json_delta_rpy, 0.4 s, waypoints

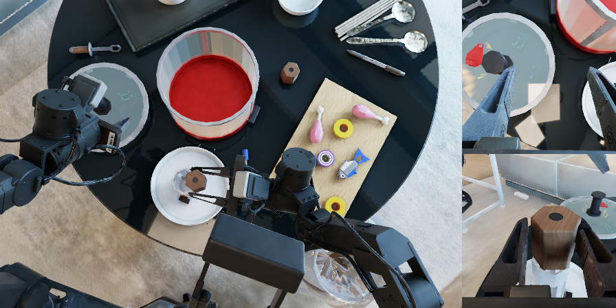R 288 105 195, -18 98 0, 98 18 0, 38. L 352 298 202, 64 -6 -76, -9 -100 0, 64. Camera 239 19 960, 15 6 -99, 34 -94 0

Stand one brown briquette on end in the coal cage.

{"right": {"position": {"x": -1.5, "y": 15.9, "z": -15.8}, "rotation": {"roll": 0.1, "pitch": 0.0, "yaw": 0.0}, "grip": 0.14}, "left": {"position": {"x": 0.1, "y": 0.2, "z": 0.0}, "rotation": {"roll": -0.1, "pitch": 0.0, "yaw": -0.1}, "grip": 0.65}}
